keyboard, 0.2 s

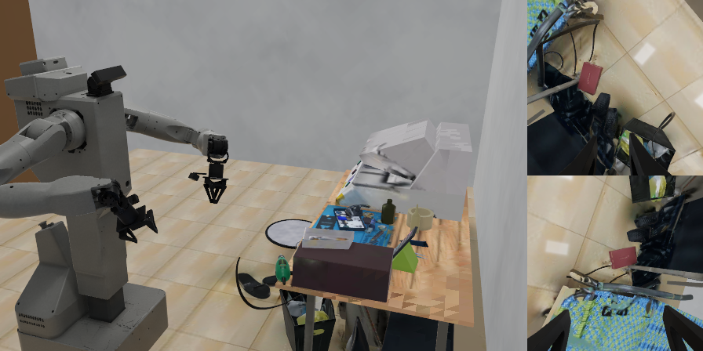R -390 749 1481, 38 85 36, 91 -42 4, 74. L -193 756 1790, -8 94 -32, -49 25 84, 25. Base. Head 0 57. Camera 882, 0 34 94, 100 0 0

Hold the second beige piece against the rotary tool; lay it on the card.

L> x1 B 10 1 0.0
